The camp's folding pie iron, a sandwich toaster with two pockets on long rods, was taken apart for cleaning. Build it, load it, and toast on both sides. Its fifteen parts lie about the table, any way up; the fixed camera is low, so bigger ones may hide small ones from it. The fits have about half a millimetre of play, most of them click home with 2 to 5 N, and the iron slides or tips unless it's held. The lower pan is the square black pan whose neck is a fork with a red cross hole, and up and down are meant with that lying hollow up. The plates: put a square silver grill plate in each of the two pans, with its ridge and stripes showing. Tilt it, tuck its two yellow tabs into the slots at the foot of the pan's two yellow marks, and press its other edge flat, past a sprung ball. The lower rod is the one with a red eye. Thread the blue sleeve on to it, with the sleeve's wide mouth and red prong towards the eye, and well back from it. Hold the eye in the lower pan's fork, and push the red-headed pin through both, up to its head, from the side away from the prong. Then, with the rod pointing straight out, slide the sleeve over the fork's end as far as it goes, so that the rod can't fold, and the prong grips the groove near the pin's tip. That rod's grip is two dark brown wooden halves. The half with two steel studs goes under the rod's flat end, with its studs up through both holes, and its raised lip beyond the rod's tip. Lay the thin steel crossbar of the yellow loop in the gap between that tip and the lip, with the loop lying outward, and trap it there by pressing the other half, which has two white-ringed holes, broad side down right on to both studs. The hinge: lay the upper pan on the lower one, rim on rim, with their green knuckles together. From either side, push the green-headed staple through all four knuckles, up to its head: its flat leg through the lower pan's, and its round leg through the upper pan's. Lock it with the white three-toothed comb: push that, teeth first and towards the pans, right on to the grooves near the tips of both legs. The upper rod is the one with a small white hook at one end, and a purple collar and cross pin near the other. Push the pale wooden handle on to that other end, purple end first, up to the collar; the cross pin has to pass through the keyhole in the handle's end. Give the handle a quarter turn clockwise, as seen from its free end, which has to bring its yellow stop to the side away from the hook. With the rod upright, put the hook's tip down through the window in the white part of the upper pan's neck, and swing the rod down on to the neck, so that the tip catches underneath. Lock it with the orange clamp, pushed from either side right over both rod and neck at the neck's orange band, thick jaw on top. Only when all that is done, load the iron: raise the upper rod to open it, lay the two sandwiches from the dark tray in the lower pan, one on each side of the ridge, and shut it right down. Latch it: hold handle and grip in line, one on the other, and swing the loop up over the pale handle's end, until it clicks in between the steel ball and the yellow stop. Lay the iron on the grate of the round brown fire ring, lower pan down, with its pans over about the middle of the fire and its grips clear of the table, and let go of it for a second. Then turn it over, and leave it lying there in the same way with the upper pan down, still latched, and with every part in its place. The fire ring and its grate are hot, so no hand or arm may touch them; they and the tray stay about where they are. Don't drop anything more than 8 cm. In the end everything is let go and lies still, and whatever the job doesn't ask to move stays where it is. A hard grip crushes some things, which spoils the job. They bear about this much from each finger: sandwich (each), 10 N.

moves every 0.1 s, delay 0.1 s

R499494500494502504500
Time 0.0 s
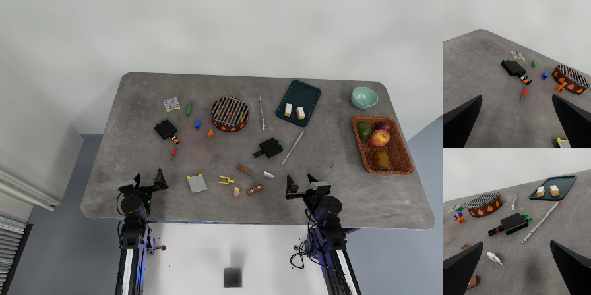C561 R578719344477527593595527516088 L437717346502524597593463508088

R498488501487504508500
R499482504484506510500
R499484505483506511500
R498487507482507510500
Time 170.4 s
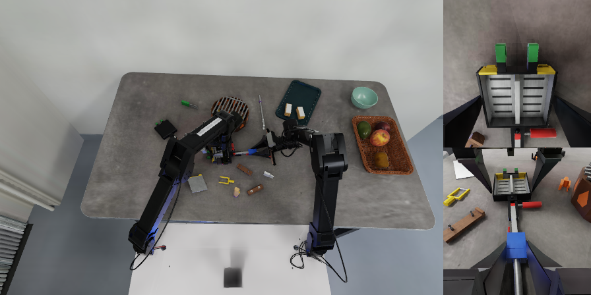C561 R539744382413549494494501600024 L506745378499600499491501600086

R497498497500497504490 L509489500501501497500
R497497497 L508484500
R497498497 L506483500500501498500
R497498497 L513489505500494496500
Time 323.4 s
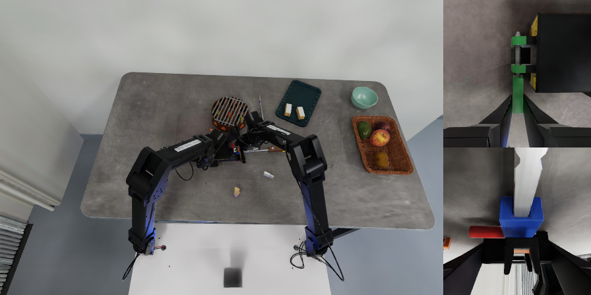C561 R509743380429570493511501401077 L491744366501598520600497507011

hold
L500501502497501501490
L500501503495502502490
L500501504496503502490
L499501505497503501490
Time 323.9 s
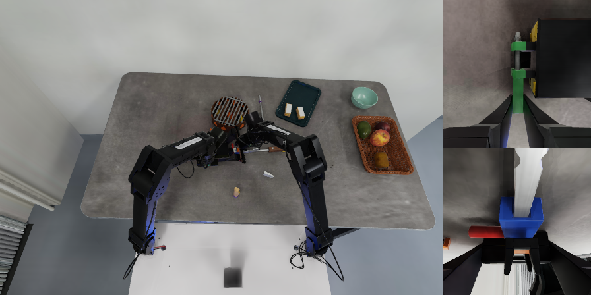C561 R509743380429570492511501401077 L491744367499598517600500506011

L500501504499503500490
L501502506501504499490
L500502508503505499490
L501501507502503499490
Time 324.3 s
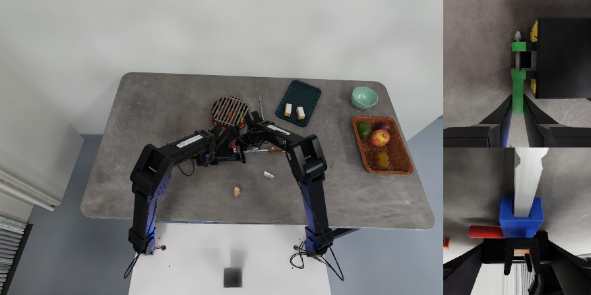C561 R509743380429570492511501401077 L490744367499599515600500505011

L502501507501500500490
L501500507500501500490
L501500507
L501501507502502499490
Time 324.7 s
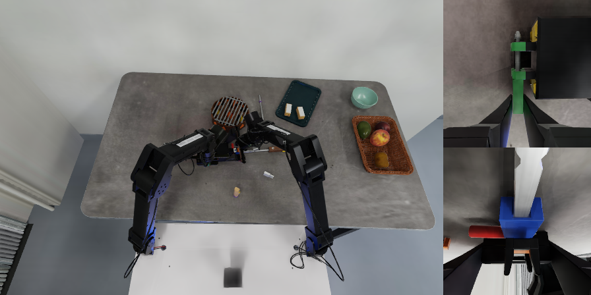C561 R509743380429570492511501401077 L490744367499599513600500505011

L501501506504502500490
L501501507504502500490
L501501507504502500490
L500501507503502500490
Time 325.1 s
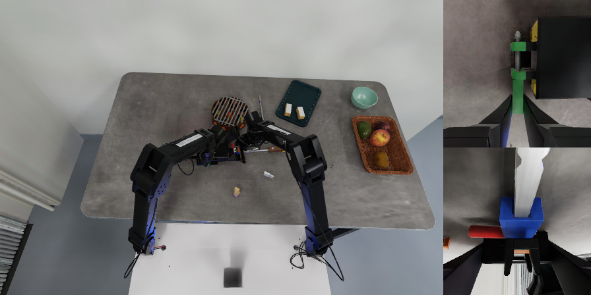C561 R509743380429570492512501401077 L490744367500599513600499505011

L500501507503502500490
L501501507503502500490
L501501507503502500490
L501501507503502500490
L501501507503502500490
L501501507503502500490
L500501507503502500490
L501501507503502500490
L501501507503502500490
L501500507503502500490
R499500500500500500514 L501501501500502500514
R499500499500500500512 L501502495497501500500
R500500500500501499511 L501501495498501500512
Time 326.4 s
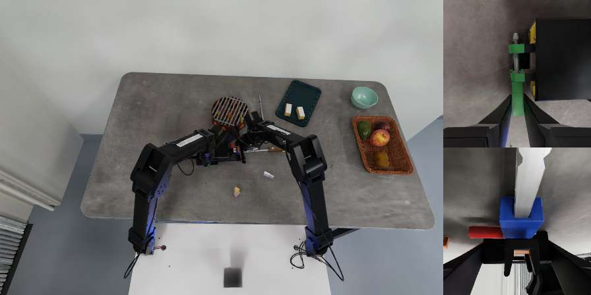C561 R507742377427567488516499401086 L491746366500599511600499504021

R505505509502504495500 L500497498
R507506511502505495500 L500496500
R507505511502505495500 L500496500
R507505510502505495500 L499496500
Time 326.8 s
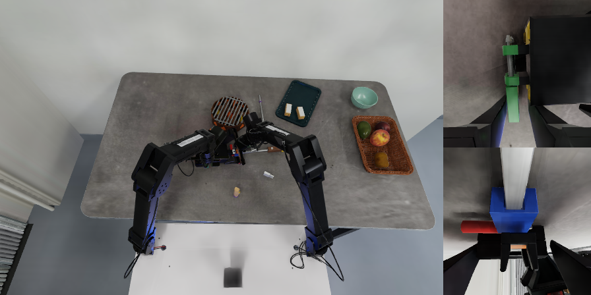C561 R507742377427567487516499401087 L491746365501599510600499503024

R512499510502504496500 L499496500
R516492509502502498500 L499497500
R518486506 L499489499
R519484506 L500479497499499500500
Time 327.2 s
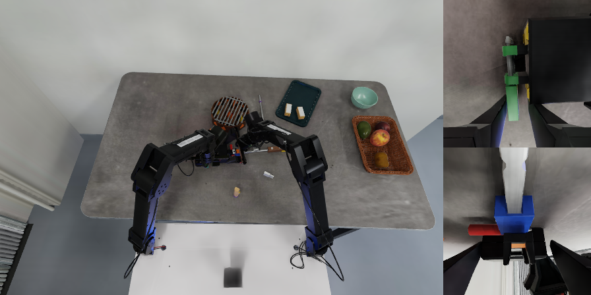C561 R510741378429570489513498401087 L491745365501599511600499503024

R518485505503500499500 L505473497499497498500
R518485506503500499500 L509474496498495497500
R521486507505499499500 L519480496495491494500
R525486509507499499500 L526485497494487492500
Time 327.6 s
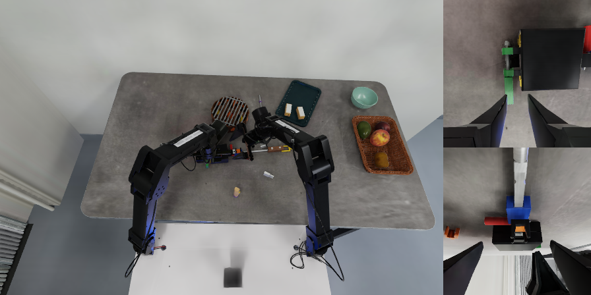C561 R516735380429570491513500401087 L494735366503599511600497507024

R531485510510498498500 L530492497492485491511
R536485512512498497500 L529496496491485492511
R531489510511498496500 L523498496492488494506
R532490508512498496500 L521499496493489494500
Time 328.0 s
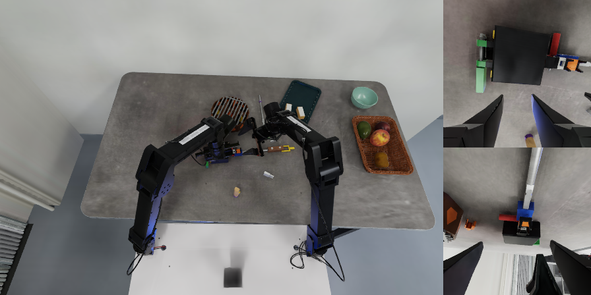C561 R527729383430572498514510402087 L504731366512599506596487523034

R535489507513498495500 L522499495493488494500
R538487508514497494500 L524499496492488494500
R540487508515497493500 L524499495491488495500
R541488506514497493500 L523501494491488495500
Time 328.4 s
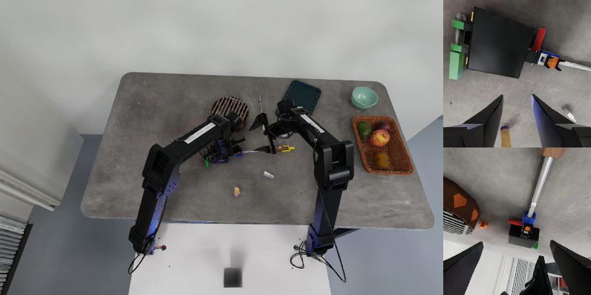C561 R539725385434575506517524404087 L513729366519598502591482537034

R540487505514496493500 L523501493491488495500
R540487503514496492500 L523502493490488495500
R540488500513496491500 L523503493490488495500
R540488499513496490500 L522504492490488496500
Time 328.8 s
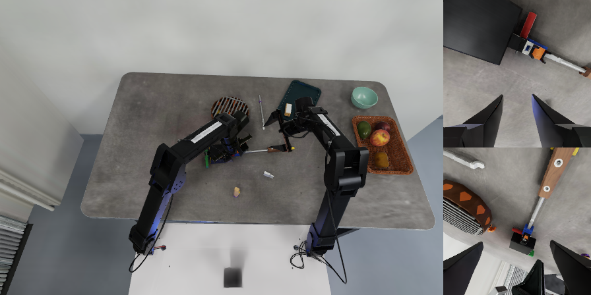C561 R554720387439578516522537410087 L522728365526597497583480551034

R540488498513495490500 L523506492489488496500
R540488496513495489500 L523507492489488496500
R540488495512495489500 L522508491489488496500
R540488493512495488500 L522508491489489497500
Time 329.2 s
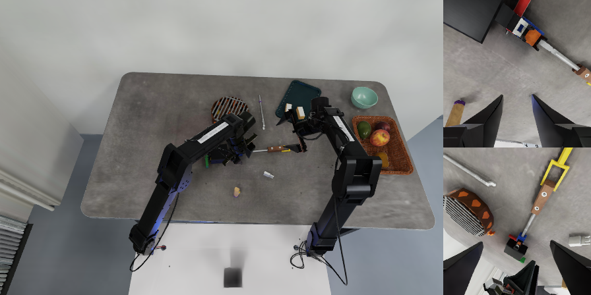C561 R566715385446580524531546417087 L530729363532594491574481564034

R540489491511495488500 L523508491489489497500
R539489490511495488500 L521509490488489497500
R538489488510494487500 L521510489488489497500
R538489486510494486500 L523510490488489497500
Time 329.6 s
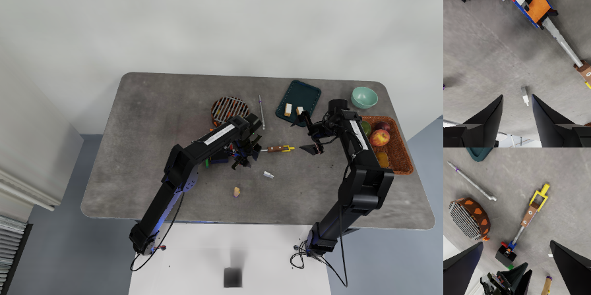C561 R580710381454583532541551425087 L538731360537592485564486575034

R536489486509494486500 L523511490488489498500
R536490484509494486500 L523514488487490499500
R536490482508494485500 L524517486487490499500
R534490482507494486500 L523518486488490499500
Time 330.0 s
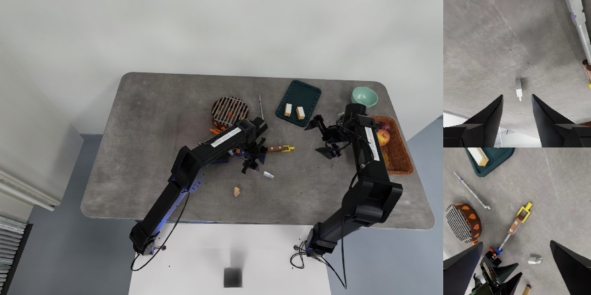C561 R593706375465586538553552433087 L547735357542588479554494584034

R533490480507494485500 L514512490492494499500
R532491478506493484500 L506506496495497500500
R531491478505494484500 L500504499497499500500
R529492477504493484500 L499505498497499501500
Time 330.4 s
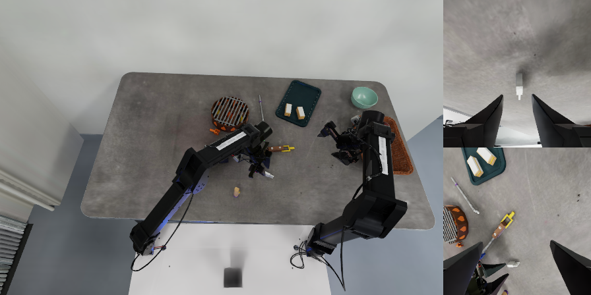C561 R604702367476588542565547440087 L552737355545586476549499587034

R529492474504493484500 L498505498497499501500
R527492475503493485500 L498504498
R525492474502493484500 L499504499
R525493471501493483500 L499503499
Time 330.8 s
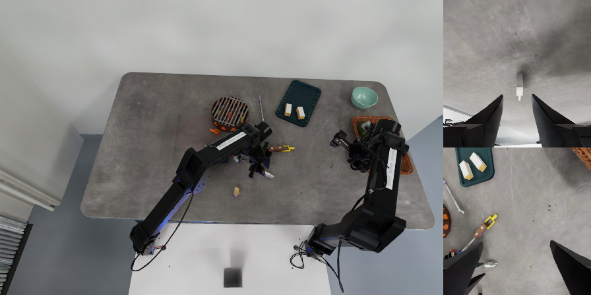C561 R613700357488589544576537447087 L552738354545586475548500588034

R522493473501493484500 L499502499
R521494472500493484500
R519494472499493485500
R516494473499493486500
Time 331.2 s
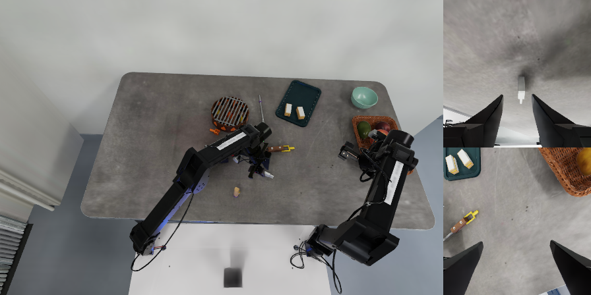C561 R620698346500590543585523453087 L552739354545586474548501588034

R512496483499495490500
R509497486499496491500
R509497486499497492500
R508496486499497492500
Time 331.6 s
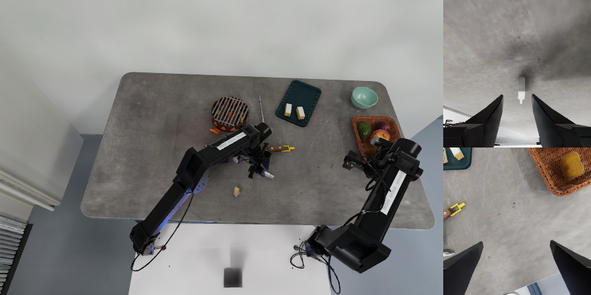C561 R623697339507591542590513457087 L552739354545586474548502588034

R507497488499497493500
R506498491499497494500
R506498492500498494500
R506497493500498494500
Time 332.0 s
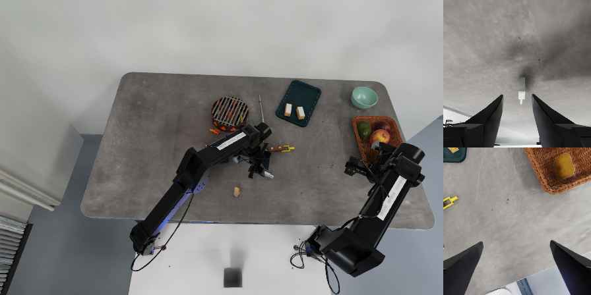C561 R625697335511591540591506460087 L551739354545586474548502588034

R506496493500498494500
R506497493500498495500
R504498495500499496500
R503498498500500497500
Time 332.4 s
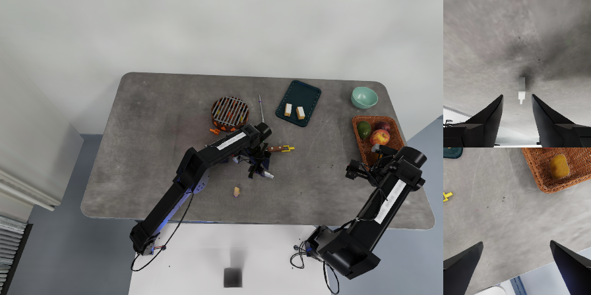C561 R626696332514591540592502462087 L551739354545586474548502588034

R503497500
R503497500
R503497500
R503497501
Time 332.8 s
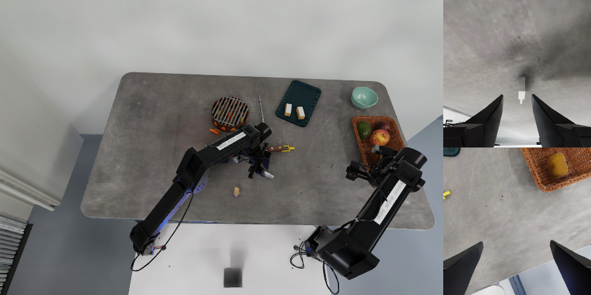C561 R626696331515591539592501461087 L551739354545586474548502588034

R503497501
R503498501
R502498501
hold
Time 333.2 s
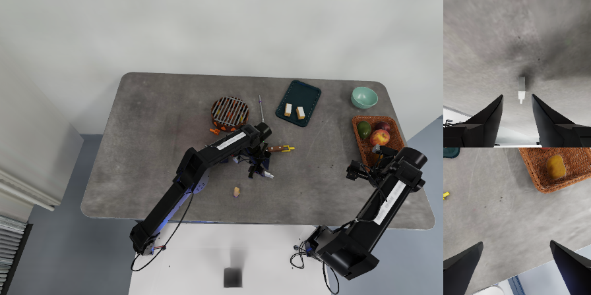C561 R627696332516590539592500461087 L551739354545586474548502588034

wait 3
L504505500
L506509500501499499500
L507512500
L507512499502500500500
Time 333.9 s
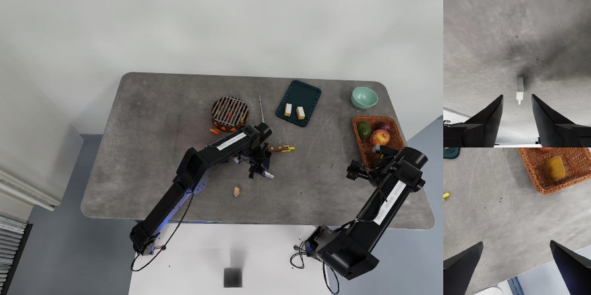C561 R627696332516590540592500461087 L552740354546585475547501588034

L507510500
L505512500
L504513499
L504512499
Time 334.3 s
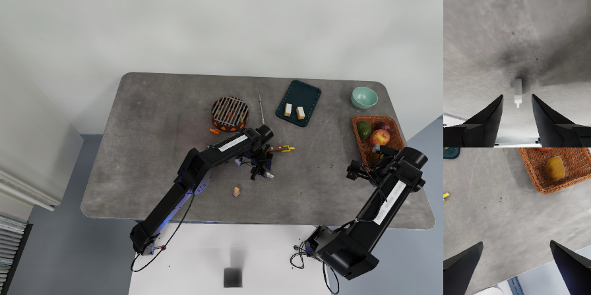C561 R627696332516590540592500461087 L554743354546585476547500588034

L504510499
L503507499501499500466
L501506500501499500466
L501504500500500501479
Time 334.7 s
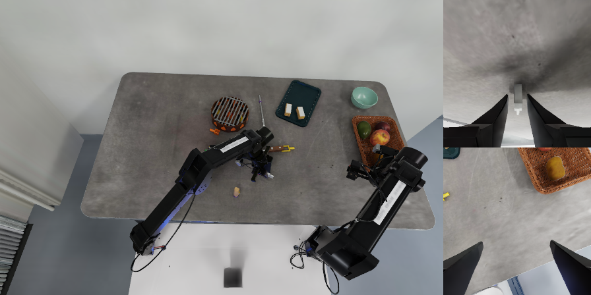C561 R627696332516590540592500461087 L555745353546585476547500588015

L502500500501500500492
L501502500501500500492
L500504498500500501492
hold
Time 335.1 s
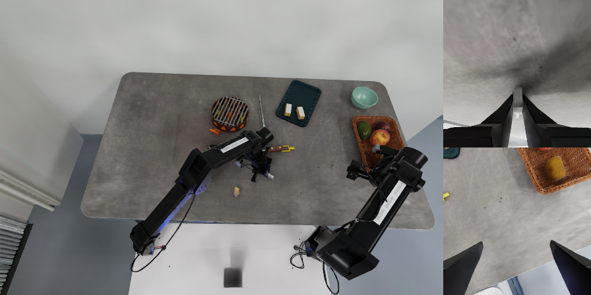C561 R627696332516590540592500461087 L555745353546586476546499589008

hold
hold
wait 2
R495500514501503505500 L497493503
R490500528503506510500 L495485505
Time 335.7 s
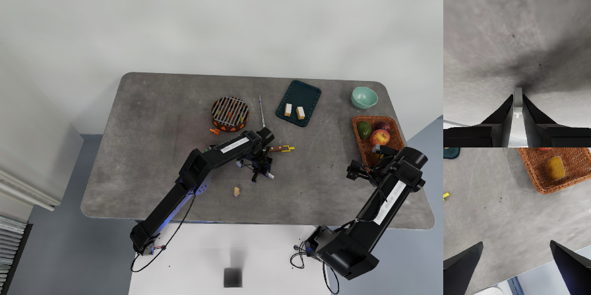C561 R627695332516590540592501461087 L555745354546586477546499589008

R488500534504508513500 L494482507500499500492
R485501534503509514500 L489480510500498500492
R483501535502509514500 L486476513500497500492
R481502535502509514500 L484471516501497499492
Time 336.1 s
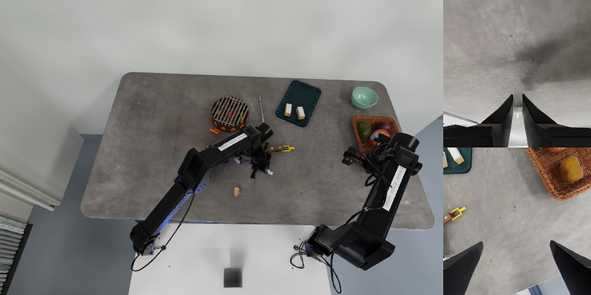C561 R623696345507591541588514455087 L553739356546586477544500590008

R479503534501510514500 L480471517501496499492
R477503533500510514500 L477473517500496500492
R476504532499509514500 L475473518500495500492
R483503521499507510500 L482481512
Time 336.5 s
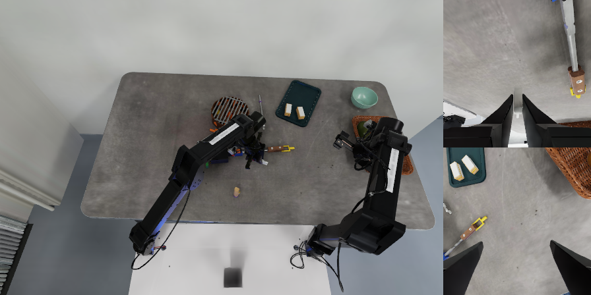C561 R615697357496591541580528446087 L546730363547586481538500592009

R481504519499507509500 L481483512501497499492
R477505522498507510500 L477483514501496499492
R472507528497508512500 L470480518501495499492
R481505519497506509500 L478485514500496499492
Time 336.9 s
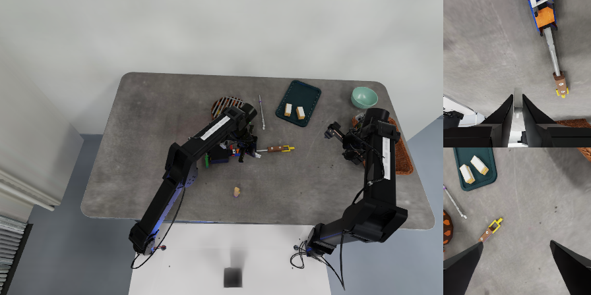C561 R607699366488591540572536440087 L538724368548586484533500594009

R479505517497506508500 L477491512500496499492
R474507518496507509500 L474494511500496499492
R468509522495508510500 L467491517501494499492
R479507515496506508500 L476492515502496498492
